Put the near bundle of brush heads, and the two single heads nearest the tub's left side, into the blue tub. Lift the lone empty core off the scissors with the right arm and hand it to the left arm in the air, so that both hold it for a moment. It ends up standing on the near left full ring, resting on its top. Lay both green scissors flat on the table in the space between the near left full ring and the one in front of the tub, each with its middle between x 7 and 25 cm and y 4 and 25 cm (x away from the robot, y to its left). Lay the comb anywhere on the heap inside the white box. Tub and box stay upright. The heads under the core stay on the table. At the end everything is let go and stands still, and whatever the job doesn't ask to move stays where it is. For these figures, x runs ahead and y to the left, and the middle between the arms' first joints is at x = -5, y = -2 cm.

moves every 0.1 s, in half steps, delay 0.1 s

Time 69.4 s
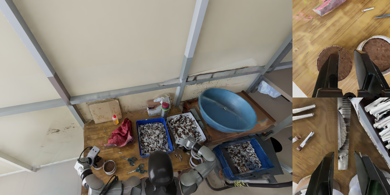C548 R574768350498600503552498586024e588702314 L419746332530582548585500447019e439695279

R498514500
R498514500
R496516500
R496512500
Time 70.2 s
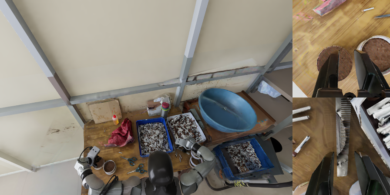C548 R574771351498600503552499585024e587704315 L419746332530582548585500447019e439695279

R496512498
R496514498
R496514498
R500500500
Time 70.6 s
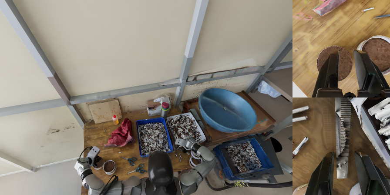C548 R574772351498600503552499585024e587704315 L419746332530582548585500447019e439695279

R500500500500500500500
hold
hold
R498504500
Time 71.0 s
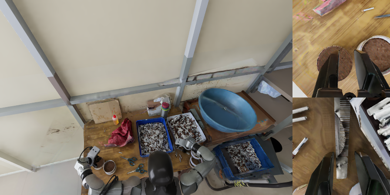C548 R574772351497600503552499585024e587704315 L419746332530582548585500447019e439695279

R498506500
R498506500500500500475
R500506498500500500475
R500506500500500500486
R500506500500500500486
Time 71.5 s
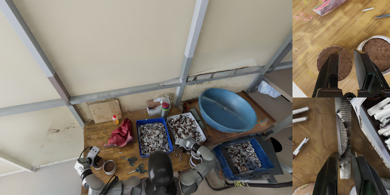C548 R574772351497600503553499585015e587704315 L419746332530582548585500447019e439695279

R500506500500500500486
R496502494
R495498488
R493498486
R491498483
R489498485
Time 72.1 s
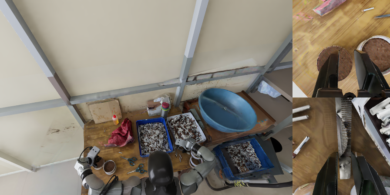C548 R574772350498600504553497585015e588704314 L419746332530582548585500447019e439695279

R489498487
R492498493
R496500496
hold
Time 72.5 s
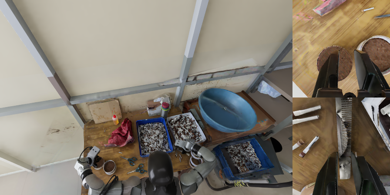C548 R573771348498600503553498585015e588704314 L419746332530582548585500447019e439695279

hold
hold
hold
hold
hold
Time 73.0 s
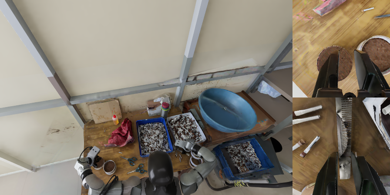C548 R572772348498600503553499585015e589703313 L419746332530582548585500447019e439695279

R496472502509500515490
R494444506520498531490
R487416517529498548490
R470404528534492560490
R486408559535494522490
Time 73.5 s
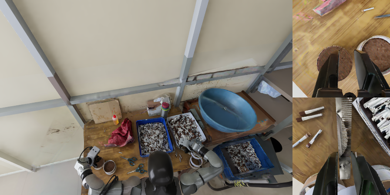C548 R573762349479597515554499584015e593698306 L419746332530582548585500447019e439695279

R505418582529500484490
R531444612525506456490
R560464628522514445490
R572484633519516447490
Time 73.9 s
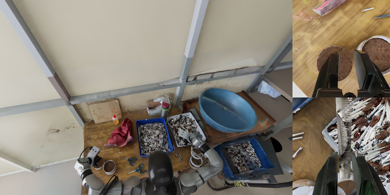C548 R572749365484594531551480584015e590697309 L419746332530582548585500447019e439695279

R576492627519518449490e431534582
R566508594519516453490e442538558
R552514568521514457490
R536526534514510471490
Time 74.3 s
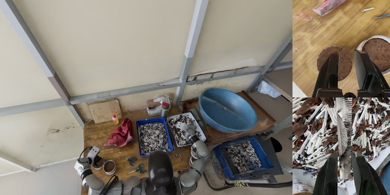C548 R580750384513590541548458577015e579702322 L419746332530582548585500447019e439695279

R521542515507504480490
R514536505505502488490
R506524506504500494490
R501508508
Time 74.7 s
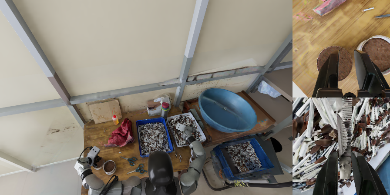C548 R584758387523587544545450574015e577707324 L419746332530582548585500447019e439695279

R500500506
R500496506
R500496504
R500496504
